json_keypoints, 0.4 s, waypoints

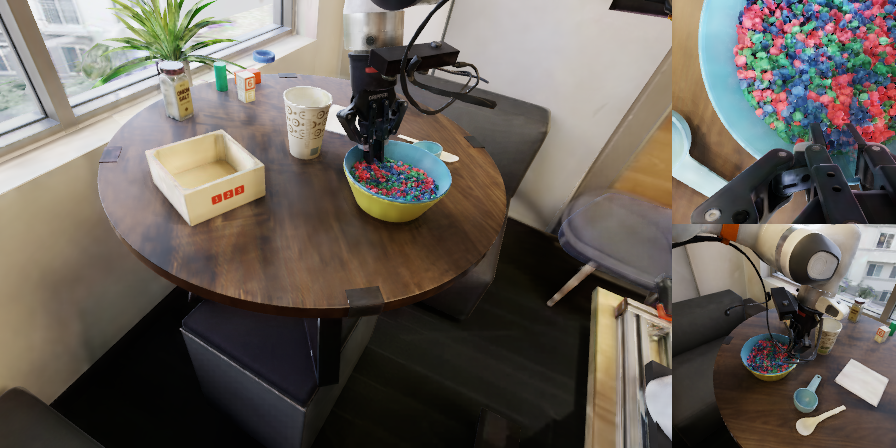R 623 -10 57, -24 10 -96, 43 90 -2, 20. Camera 424 510 392, 32 -66 -67, -85 -52 10
{"arm": {"points": [651.8, -21.6, 173.2, 614.0, -27.4, 57.7, 631.1, 8.3, 57.1]}}

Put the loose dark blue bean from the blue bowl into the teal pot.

{"arm": {"points": [650.1, -21.1, 169.3, 614.9, -26.6, 53.0, 631.4, 9.1, 53.0]}}
